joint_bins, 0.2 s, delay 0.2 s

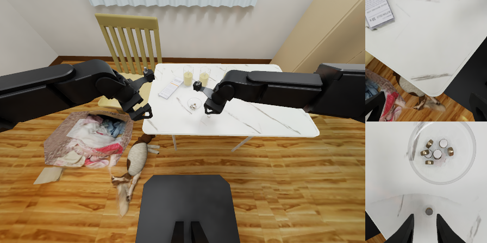R joints -66 36 91 -104 -69 -9 66, 514 -88 53, 11 21 -97, 87 -49 0, 25. L joints 63 -55 -80 118 71 7 -67, 483 171 121, 19 -28 -94, -82 -57 0, 99. Torso joints 120. Base. Camera 218 24 468, 50 0 -87, 0 -100 0

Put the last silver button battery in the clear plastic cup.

129 128 129 129 130 127 127 66 128 128 128 128 128 128 128 253 128 128 128 128
